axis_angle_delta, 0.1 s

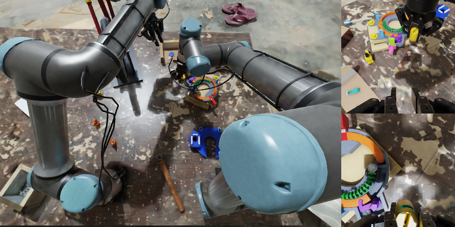R 530 -72 126, 0 0 -100, -33 94 0, 31. L 701 54 218, -32 -38 -87, -76 66 0, 28. Camera 82 12 780, 36 -3 -93, -1 -100 2

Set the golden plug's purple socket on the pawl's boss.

right position: 1.7 -3.9 2.6; rotation: 0.00 -0.02 -1.00 24.5; gripper: 0.0
left position: 0.0 0.0 0.0; gripper: 2.9
